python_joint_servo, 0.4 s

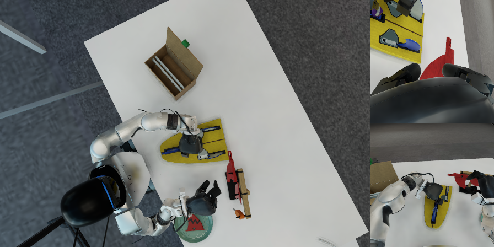R joints -2 -34 14 -46 -52 46 8, 315 -154 188, 67 47 -58, 69 -9 72, 31, tips -24 62 122, -24 107 123, -53 48 55. L joints -75 18 -76 56 97 -65 75, 298 9 62, 3 -3 -100, -68 -73 0, 28, tips 25 62 121, 28 107 118, 58 47 55. Camera 298 64 1049, 2 4 -100, 92 -40 0
right.servo_j([-0.037, -0.594, 0.239, -0.800, -0.908, 0.802, 0.132])
right.gripper.move(0.031)
right.move_thumb(-0.024, 0.062, 0.122)
right.move_index(-0.024, 0.107, 0.123)
right.move_middle(-0.053, 0.048, 0.055)
left.servo_j([-1.315, 0.311, -1.331, 0.985, 1.692, -1.127, 1.305])
left.gripper.move(0.028)
left.move_thumb(0.025, 0.062, 0.121)
left.move_index(0.028, 0.107, 0.118)
left.move_middle(0.058, 0.047, 0.055)

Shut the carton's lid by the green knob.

right.gripper.move(0.036)
right.move_thumb(-0.023, 0.062, 0.122)
right.move_index(-0.024, 0.106, 0.122)
left.servo_j([-1.188, 0.669, -1.038, 0.635, 1.295, -1.189, 0.794])
left.gripper.move(0.036)
left.move_thumb(0.025, 0.063, 0.121)
left.move_index(0.029, 0.107, 0.118)
